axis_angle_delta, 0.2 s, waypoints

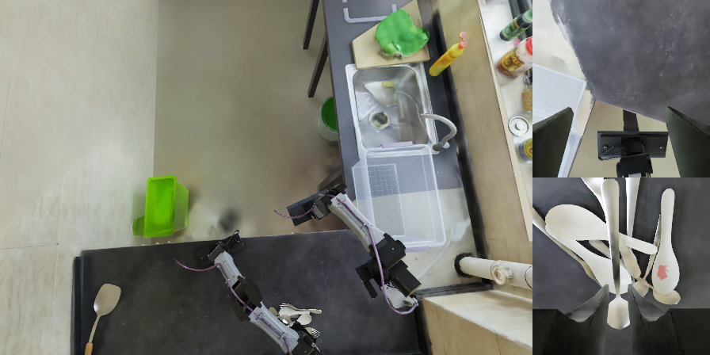R 401 -59 82, 17 4 -98, 37 -93 3, 18. L 278 280 296, 47 0 -88, 3 -100 1, 87. Camera -5 -1 1348, -16 7 -99, 41 91 0

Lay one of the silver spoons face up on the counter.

right position: -1.3 2.6 -0.9; rotation: -0.07 -0.01 1.00 14.6; gripper: 0.0
left position: 0.0 0.0 0.0
